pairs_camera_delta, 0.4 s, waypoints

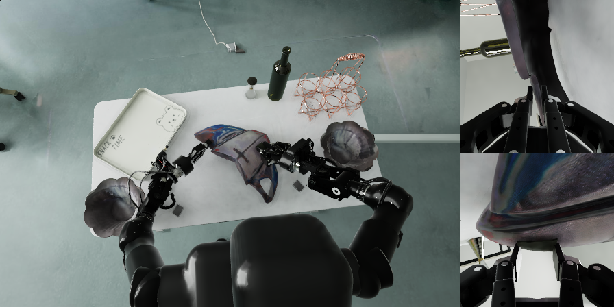R 128 -26 1136, -68 -39 63, -73 50 -47, 38. L -90 -39 1161, 67 -63 39, -21 35 91, 14. Camera 1166, -1 -31 -95

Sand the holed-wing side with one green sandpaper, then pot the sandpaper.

R: position x=+19 y=-8 z=+14 rotation rx=-3.7 ry=-2.8 rz=+5.9 grip=-38 | L: position x=-1 y=+7 z=+8 rotation rx=-1.0 ry=-1.3 rz=+0.9 grip=-14
